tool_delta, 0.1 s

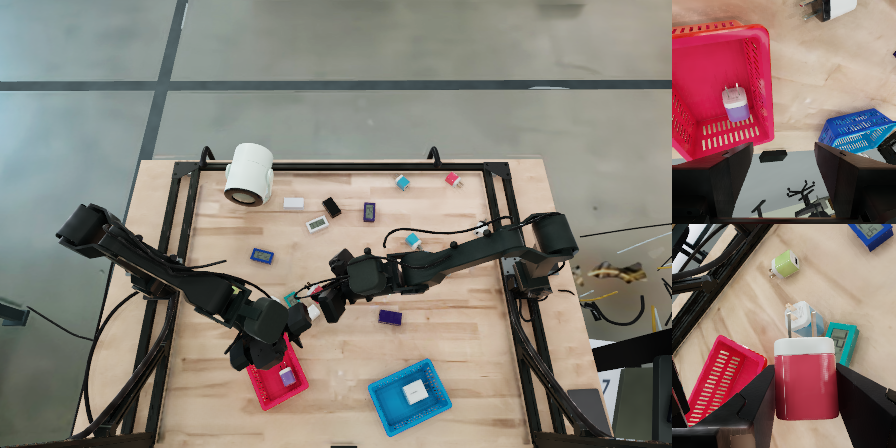R -36 895 244, -83 56 0, 41 60 68, 28. L -101 909 122, 48 82 -31, 84 -33 44, 53. Camera 1027, 0 91 43, 100 0 0

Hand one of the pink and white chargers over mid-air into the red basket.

R500500500500500500472 L517520480487500506501
